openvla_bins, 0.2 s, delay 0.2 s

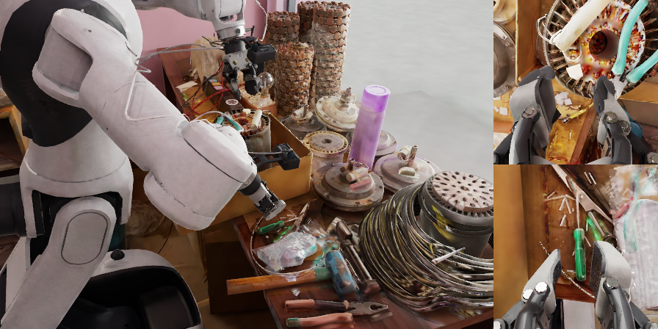R 65 103 998, 51 52 68, 41 55 -73, 29. L -4 -195 1135, 23 94 24, -82 32 -47, 36. Camera 720, -1 -82 -57

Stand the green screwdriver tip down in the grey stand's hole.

128 128 128 128 128 128 61 128 129 128 128 128 128 78
